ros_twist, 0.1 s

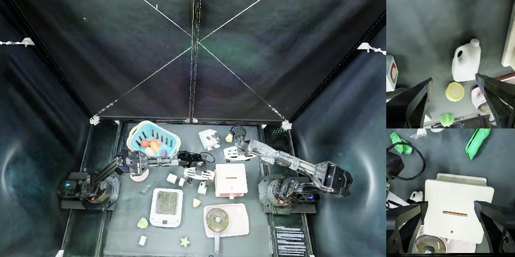R 128 -206 220, 11 14 -98, 13 -98 -13, 60. L 38 -47 54, -31 -6 -95, -15 -98 12, 60. Camera -223 14 1261, 44 -2 -90, 1 -100 3

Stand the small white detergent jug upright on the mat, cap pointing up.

right_twist: {linear: {x: 0.000, y: 0.000, z: 0.000}, angular: {x: 0.00, y: 0.00, z: 0.00}}
right_gripper: {position: 0.060}
left_twist: {linear: {x: -0.013, y: -0.048, z: -0.025}, angular: {x: -0.31, y: -0.38, z: 0.12}}
left_gripper: {position: 0.060}
